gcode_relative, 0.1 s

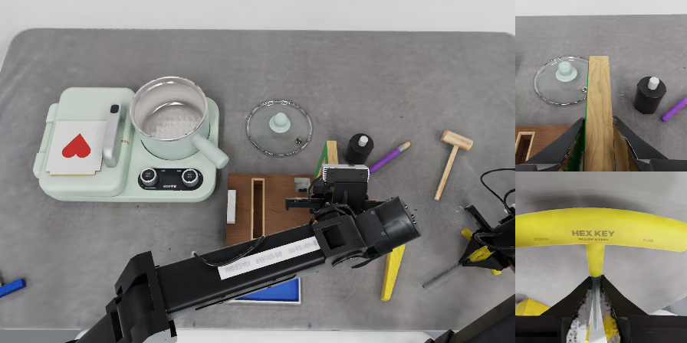R 210 -426 36, -18 39 -90, -88 -48 -3, 6. L 318 -135 193, 86 0 -51, 0 -100 0, 18. Camera 8 12 849, 44 -2 -90, 1 -100 3

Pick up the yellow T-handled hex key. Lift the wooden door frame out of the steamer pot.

T1 G91 G1 X-1.1 Y-0.9 Z-2.8 A0.0 B0.1 C0.2 S0.0
T2 G91 G1 X0.0 Y0.0 Z0.0 A0.0 B0.0 C0.0 S0.0
